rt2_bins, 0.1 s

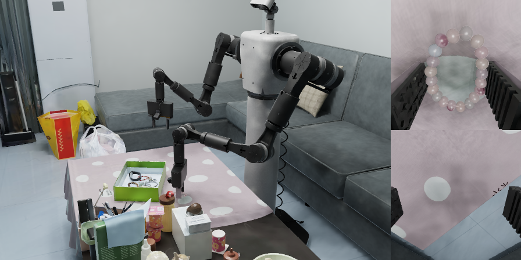R 465 -323 188, 1 0 -100, 72 -69 1, 80. L 512 169 33, -1 1 -100, -50 -87 0, 44. Camera 984 1680 916, -32 -88 -34, -94 34 0

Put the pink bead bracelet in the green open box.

0 128 128 128 128 128 128 0 134 116 141 126 126 130 161
